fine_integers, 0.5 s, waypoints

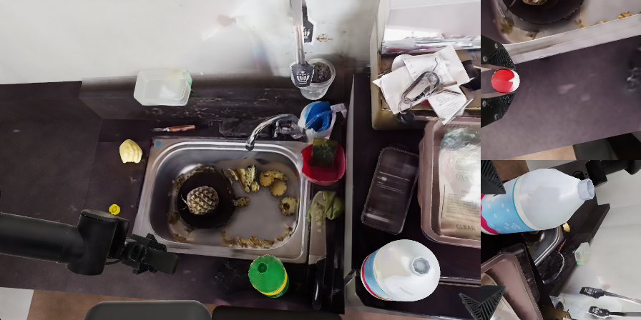R 229 -419 440, 45 77 -46, 85 -52 -4, 103. L 246 256 35, 0 0 -100, -97 26 0, 30. Camera 146 -199 1115, 34 20 -92, 7 -98 -19
22898,-41936,44017,-20266,-11050,-11946,10300,24637,25620,3498,19101,-24892,50,2967

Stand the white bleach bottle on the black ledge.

19940,-35883,42484,-17555,-12298,-12271,10300,24648,25573,3518,19180,-24974,69,1011
